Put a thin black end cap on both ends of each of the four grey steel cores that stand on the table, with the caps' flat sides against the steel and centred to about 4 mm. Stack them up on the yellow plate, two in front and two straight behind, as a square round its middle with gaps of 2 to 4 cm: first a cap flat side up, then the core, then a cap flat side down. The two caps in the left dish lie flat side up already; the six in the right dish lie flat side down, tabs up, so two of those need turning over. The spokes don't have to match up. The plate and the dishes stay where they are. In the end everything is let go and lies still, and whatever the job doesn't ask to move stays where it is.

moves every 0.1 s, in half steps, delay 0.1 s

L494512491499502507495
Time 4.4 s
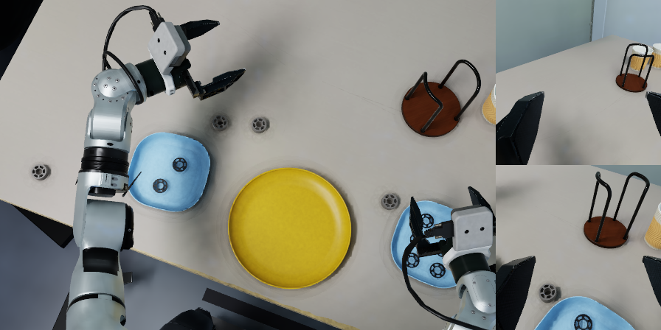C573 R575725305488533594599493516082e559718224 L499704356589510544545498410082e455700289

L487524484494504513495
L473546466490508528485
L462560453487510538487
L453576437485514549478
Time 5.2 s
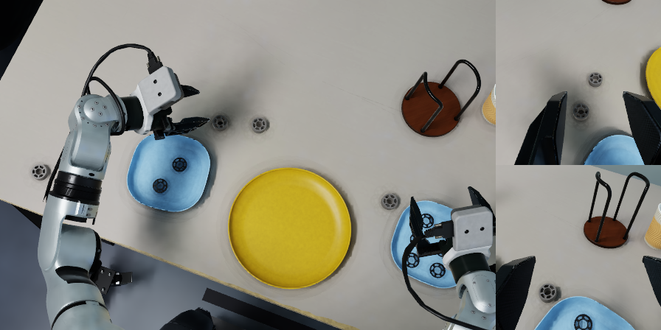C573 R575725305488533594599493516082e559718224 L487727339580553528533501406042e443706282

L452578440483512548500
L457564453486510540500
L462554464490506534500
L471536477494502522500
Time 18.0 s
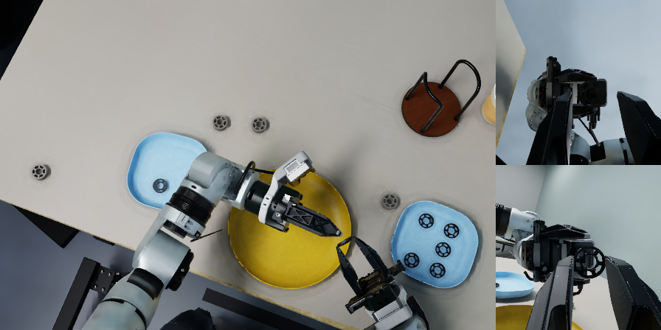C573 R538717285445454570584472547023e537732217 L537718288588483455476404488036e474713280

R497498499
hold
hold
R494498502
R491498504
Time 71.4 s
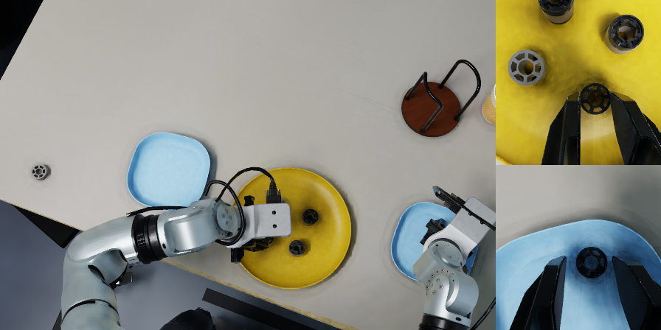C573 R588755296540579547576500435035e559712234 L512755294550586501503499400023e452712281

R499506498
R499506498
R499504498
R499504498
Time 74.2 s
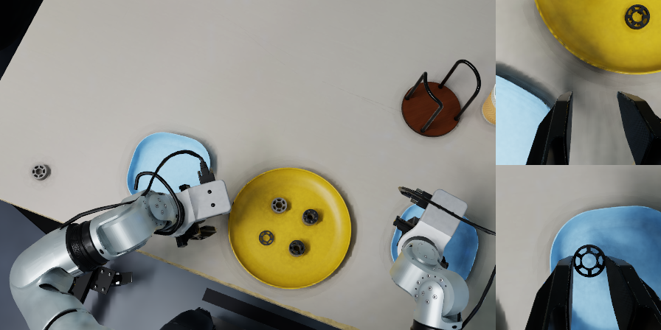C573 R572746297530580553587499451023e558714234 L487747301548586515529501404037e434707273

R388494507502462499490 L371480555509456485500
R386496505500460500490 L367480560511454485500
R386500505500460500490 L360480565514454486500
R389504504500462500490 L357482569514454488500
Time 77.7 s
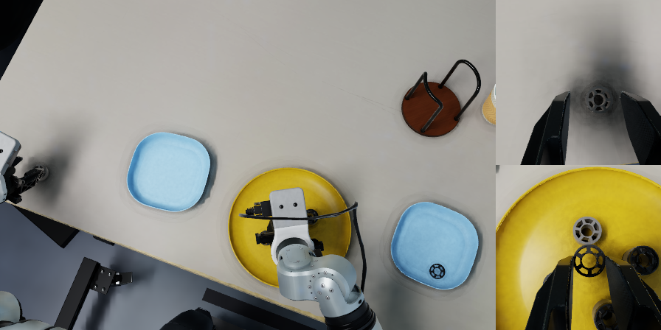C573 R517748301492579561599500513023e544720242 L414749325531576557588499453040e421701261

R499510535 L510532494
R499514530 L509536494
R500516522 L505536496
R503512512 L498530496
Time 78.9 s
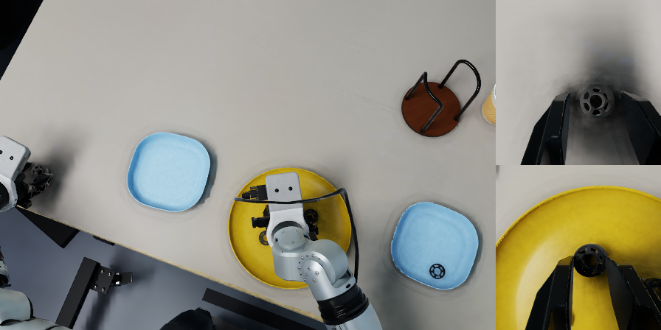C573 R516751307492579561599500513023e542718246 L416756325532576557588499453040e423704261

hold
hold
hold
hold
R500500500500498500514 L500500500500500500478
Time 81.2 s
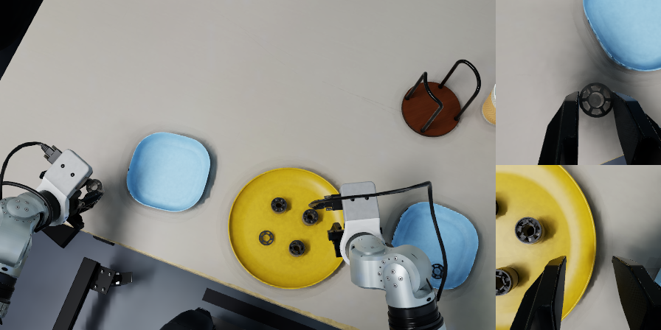C573 R545745296497588547600499508035e559708240 L446745314544576547574500432026e418701251

R597504458481504501500 L655498439499536498490
R597506458482506499500e537442470 L649506437498534501490
R596508461484506498500 L645510437496534502490
R584512464485506500500 L630516438494532502490
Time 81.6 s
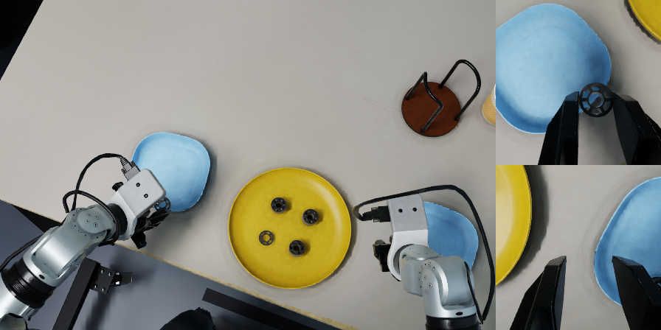C573 R562745288497593536600500506035e566699235 L475744306554575539557501418026e423707257

R579516466485504500500 L615520438494530502490
R572512471488504498500 L599520445495526504490
R569510472490506497500 L587516454495524504490
R556508477492506497500 L567514464497520503490
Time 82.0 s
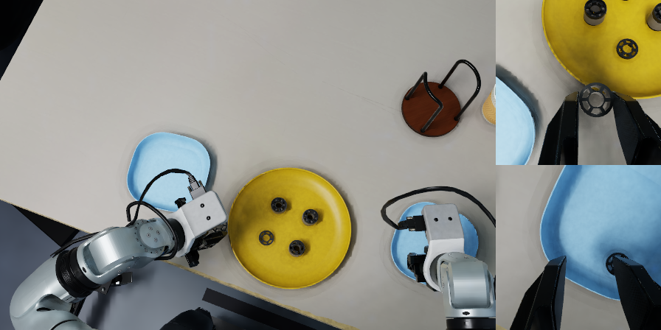C573 R573747283497596529600502505035e568693233 L496745297560575528542500409026e435715266

R547506483494506496500 L551516471497514503490
R534504488497504497500 L534512482499508503490
R527502493 L524506490e508490519
R520498496 L511502500e496484517
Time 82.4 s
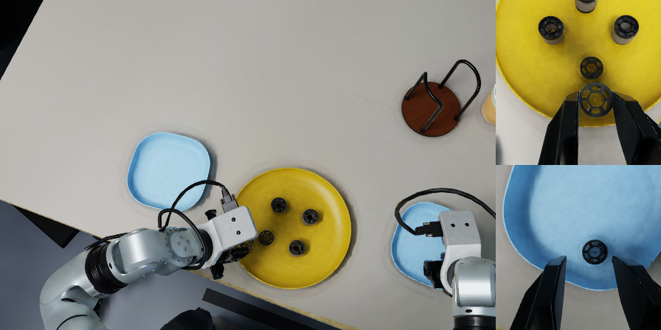C573 R579749280498597525600501504035e568691233 L504747292560577522535500406026e442719269

R514496498 L512498493
R511494500 L510496494
R513494499 L508494499
R511494500 L508494499
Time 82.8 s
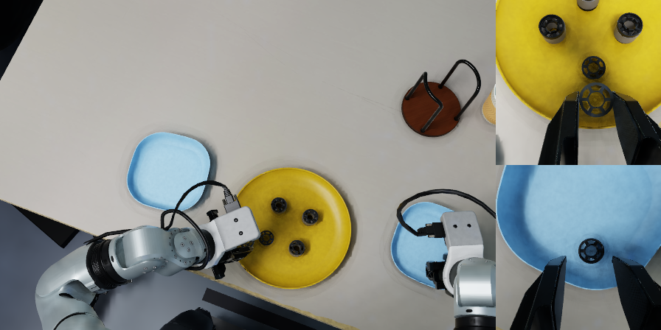C573 R580749280498597525600501504035e568691233 L505748292560577522535500406026e441717271

R508496499 L508494499
R506498500 L506496500
L504498500
hold
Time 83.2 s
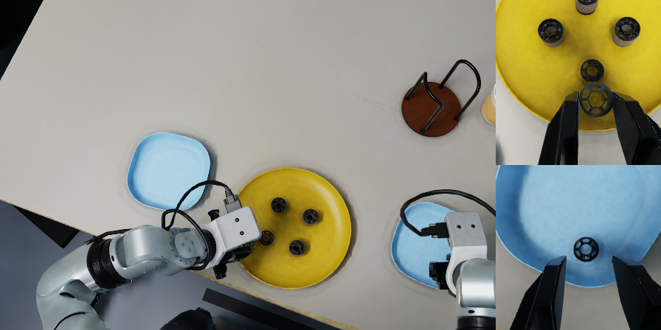C573 R581748280499597525600500503035e568691233 L505748292560577522534500406026e442717271

hold
hold
R498506501 L510500503
R498510501 L520502507
R496522502 L528514510
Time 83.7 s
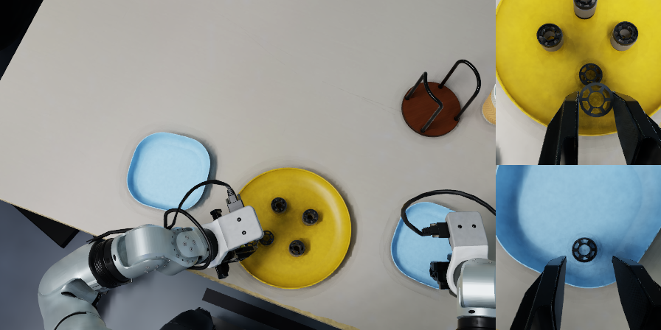C573 R581749280499597526600500503035e568691233 L507747292562576521534499406026e443717272

R494532500 L529526512e522496517
R494534500 L525530514e513496512
R498532501 L517532510
R498524501 L507526508
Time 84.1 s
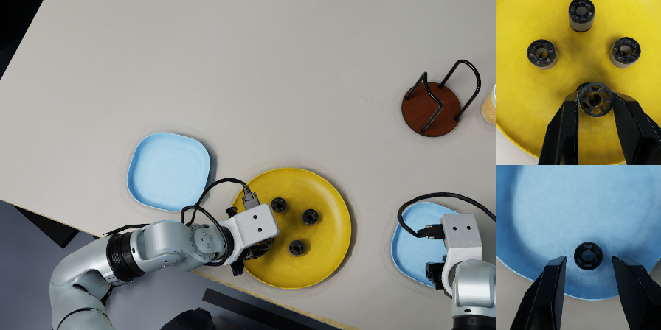C573 R581753280499597526600501503035e568694233 L512751294561576521534498406026e446717274

R500518500 L504518505
R499512498 L502508504
R498510496
R498508494
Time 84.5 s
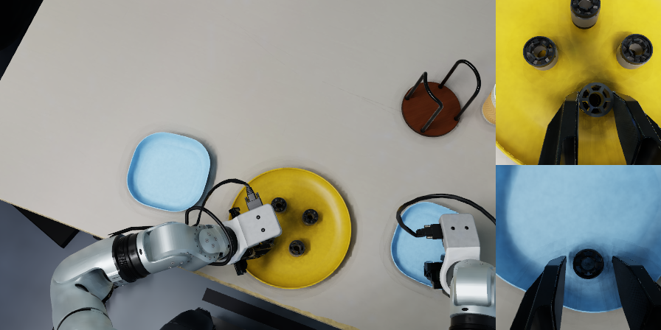C573 R581755281499596526600500502035e567695234 L513754294561576521534499406026e447717274

R498508494
R498506494
R498506494
R498504496
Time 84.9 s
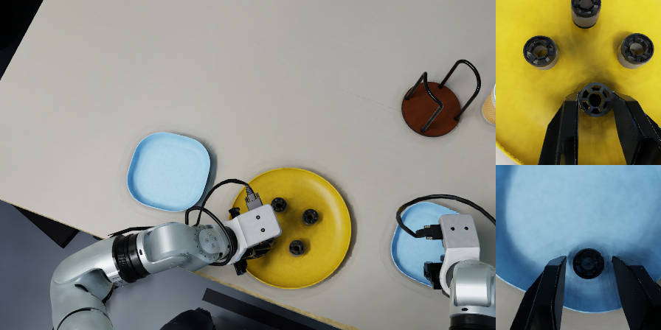C573 R581755281499596526600501502035e567695233 L513754294561576522534499406026e447717274

R498504496
hold
hold
hold
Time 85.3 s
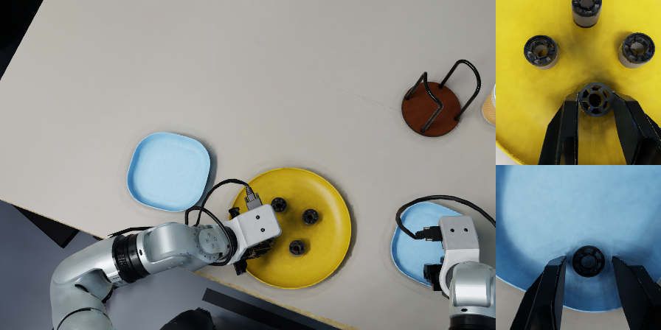C573 R581756280499597525600500502035e567695233 L513754294561576522534500406026e447717274

hold
R498500501500500500480 L500498500500502500514
R498500501500500500480 L500498500500502500514
R498500501500500500490 L500500500500502500510
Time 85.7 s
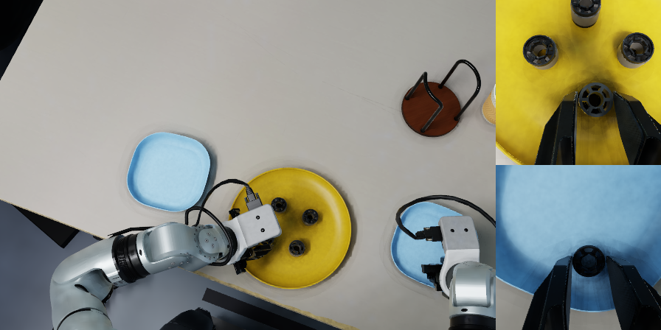C573 R581756280499597525600500502024e567695233 L513754294561576521534499406033e446717274

R499500503500500500493
R498500501500500500493
R498500501501500502493
hold
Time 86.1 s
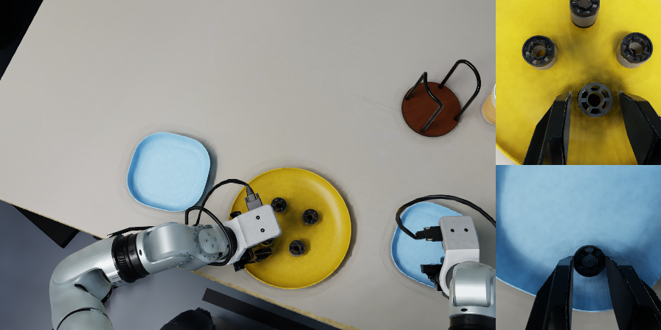C573 R581756280500597525600500502023e567695233 L513754294561576521533499406038e446717274

R498490501 L501494502
R501482502 L501486502
R498468501 L498478501
R501458502 L501468497
R474454504500488500490 L487462505
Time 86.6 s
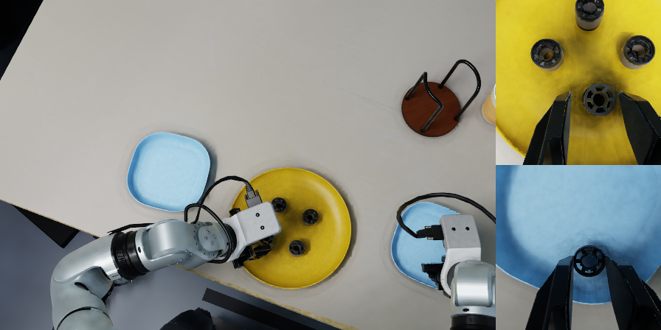C573 R581753280499597525600500502023e568694233 L512752295560577522534501406038e446716275

R450454510500478500490 L472460516499504498500
R413462514500462500490 L449460529498506496500
R388470517500452500490 L438458538498508494500
R366482520500442500490 L428458551499508492500
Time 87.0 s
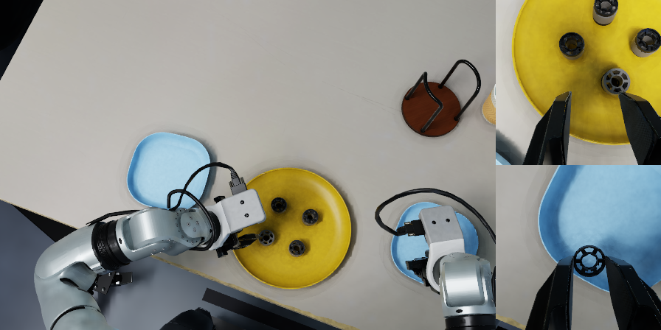C573 R570747282495597524598501518023e568691234 L505746299560577520532501405038e441710276

R352490523502436499490 L422462558501508491500
R351496522502436499490 L416464564501508493500
R356500522502438499490 L419462565503508492500
R371506518501444497490 L424462563503506492500
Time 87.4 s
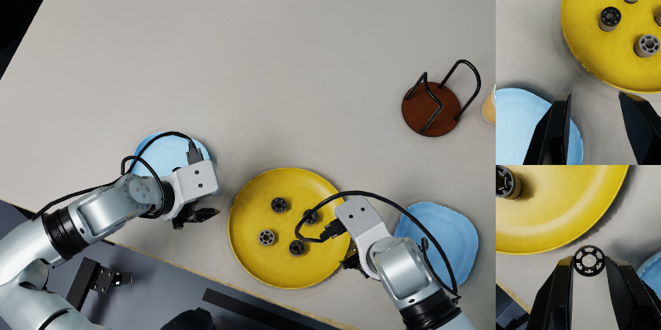C573 R543745286485597520584502554023e563693242 L490740309563576516527498404038e429698274

R386510516501450497490 L426466558504506494500
R414510516501460497490e457486548 L438472549503504497500
R431510515501468497490e461484537 L446478543503502497500
R458512508499482498490 L463484530
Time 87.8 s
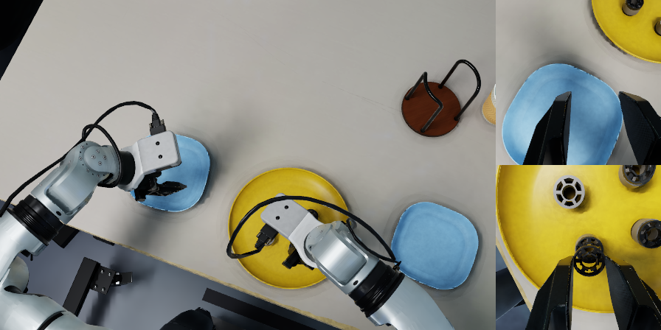C573 R522747289479597515563501578023e555693252 L478736317566574513522498403038e426693273

R472510505500488500490 L473486524
R491502506 L484488515
R499498507 L489490511
R502498506 L492492507
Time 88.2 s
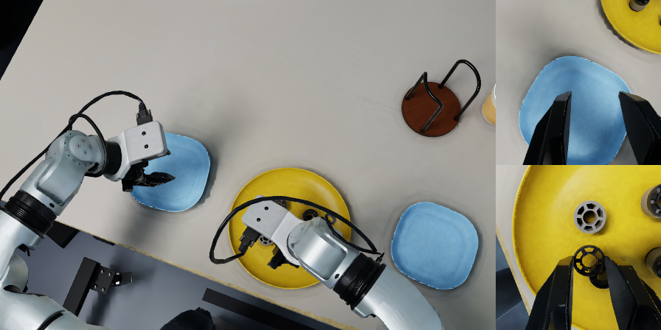C573 R517749289478597513557502582023e552692255 L475735320567574513522498402038e426692273

R502498506 L494494507
R503496507 L494494507
R502496506 L494494507
R502498506 L496494506
R502498504 L498496505
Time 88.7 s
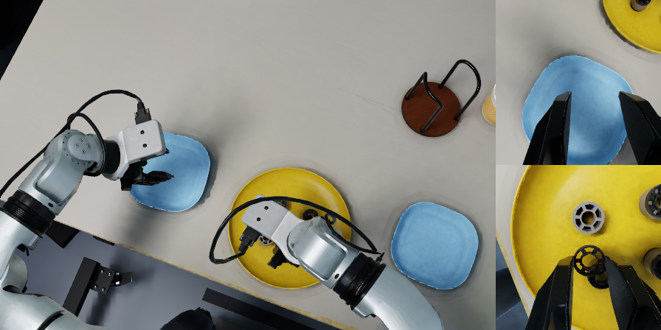C573 R517748289478597513557501582023e552692255 L474734320566573514522499402038e426692273

hold
hold
hold
hold
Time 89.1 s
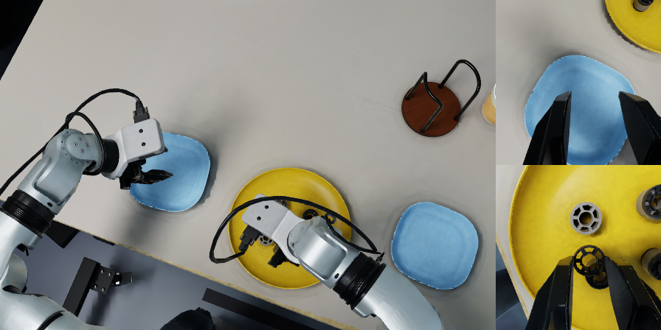C573 R518748290479597514557501582023e551692255 L474734321566573515523499403038e426692273

R491500506
R483500511
R472506516
R471510518
R476512516
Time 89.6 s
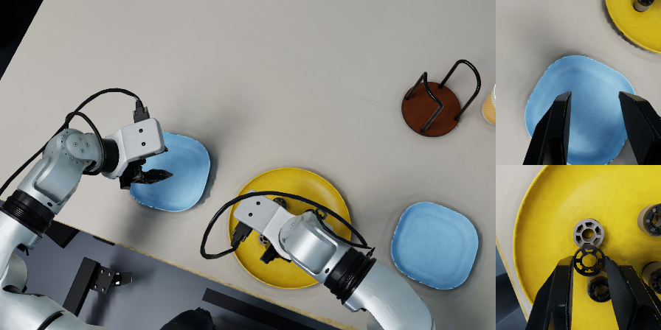C573 R514749291478597513556501583023e548693257 L474734321566573515523499403038e426692273

R486514514
R494512507
R497510503
R500506500
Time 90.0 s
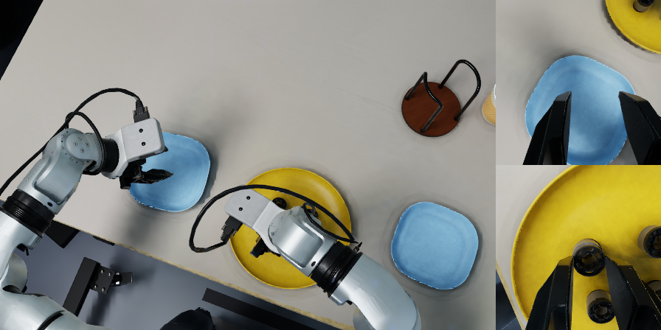C573 R511750294479597514557501582023e545694258 L474734321566573515523499403038e426692273

R499506498
R498506496
R498504496
R498504496
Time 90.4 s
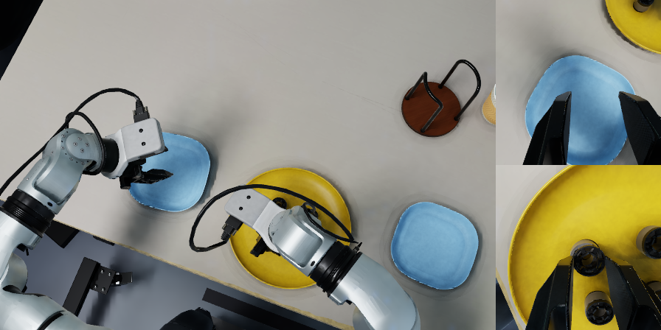C573 R511751294479597514557500582023e545694258 L474734321566573515523499403038e426692273

R498502496
hold
hold
hold
R500500500500500500514
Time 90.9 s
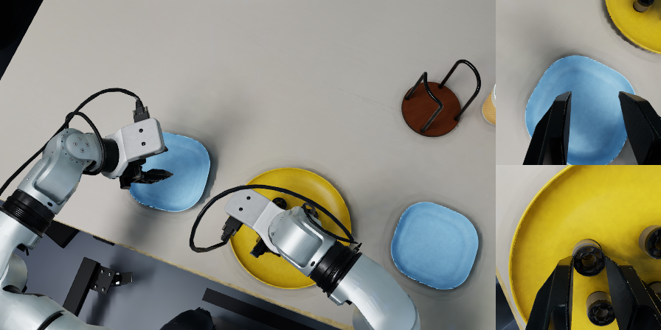C573 R511751294479597514557501582023e545694258 L474734321566573515523499403038e426692273

R500500500500500500513
R500500500500500500508
hold
hold
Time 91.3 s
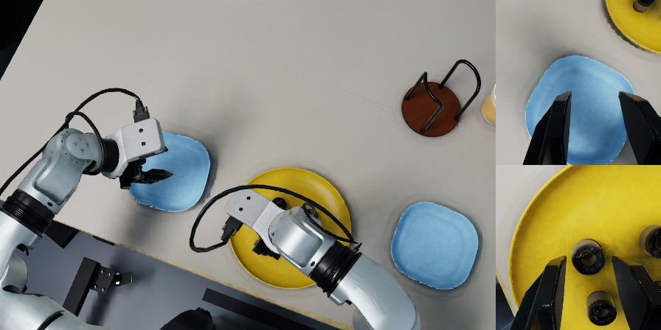C573 R511751294479597514557501582035e545694258 L474734321566573515523499403038e426692273

hold
R500496500
R500492500
R512478497502500504500
R524464497505502507500
R546448492510502513500
R557440486514500518500
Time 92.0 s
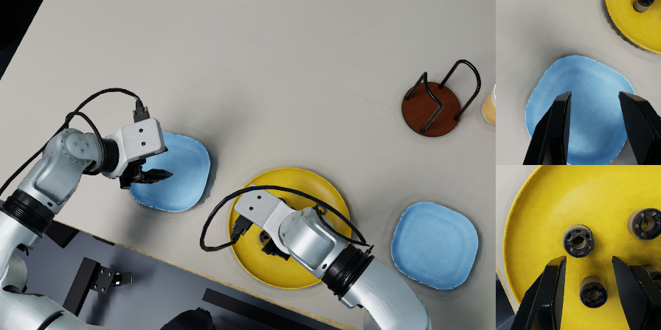C573 R516748293478596515559501581035e550692256 L474734321566573515523499403038e426692273

R565438484517500521500
R558442483517498526500
R550452484515498522500
R546458490516498517500
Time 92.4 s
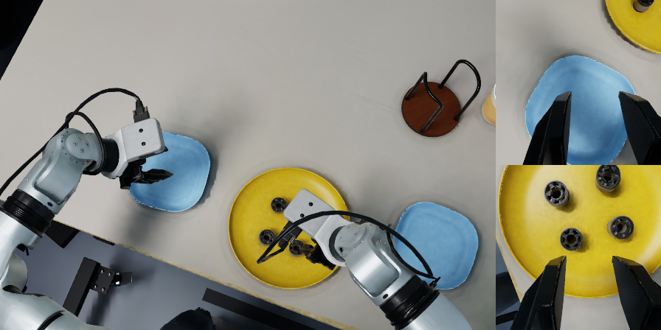C573 R530738290468592524562501578035e563687244 L474734321566573515523499403038e426692273

R528470495512496513500
R517478500508496510500
R504488500505496507500
R503492501
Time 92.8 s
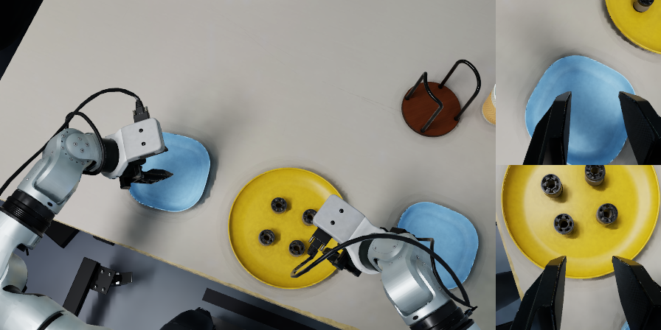C573 R535734288461588528561502579035e567685236 L474734321566573515523499403038e426692273

R502496504
R502494504
R502494504
R502496504
R503496503
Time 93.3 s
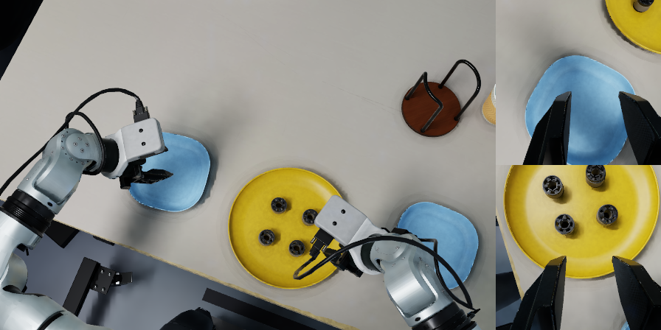C573 R535734288460587529561502579035e567685236 L474734321566573515523499403038e426692273

hold
hold
hold
hold
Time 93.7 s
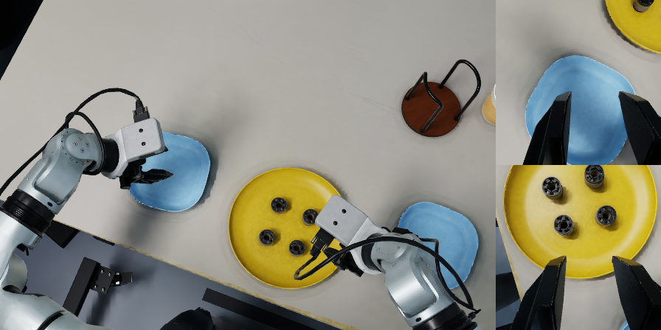C573 R535733289460587529561502579035e567685236 L474734321566573515523499403038e426692273

hold
hold
hold
hold
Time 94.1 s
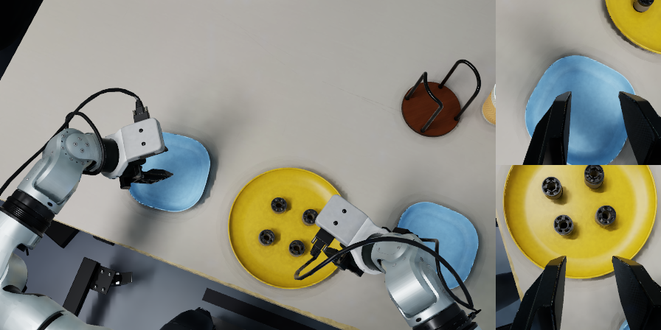C573 R535733289460587529561502579035e567685236 L474734321566573515523499403038e426692273

hold
hold
hold
hold
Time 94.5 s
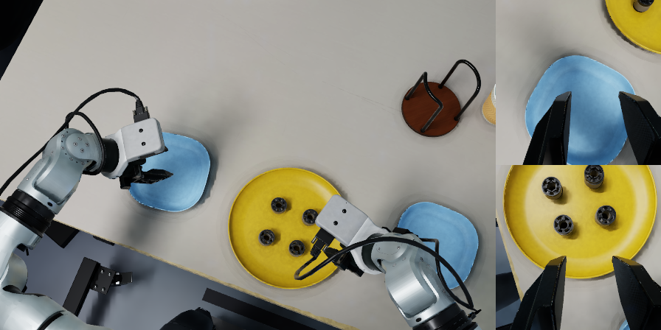C573 R535733289460587529561502579035e567685236 L474734321566573515523499403038e426692273

hold
hold
hold
hold
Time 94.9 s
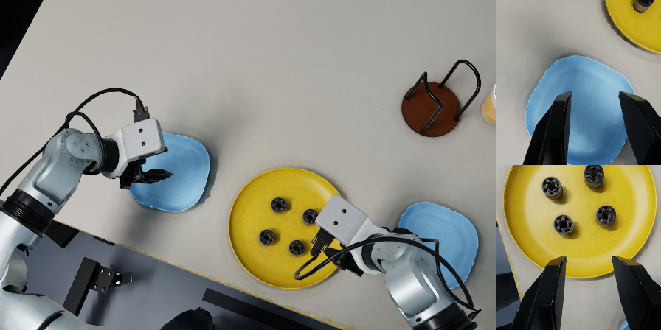C573 R535733289460587529561502579035e567685236 L474734321566573515523499403038e426692273

done
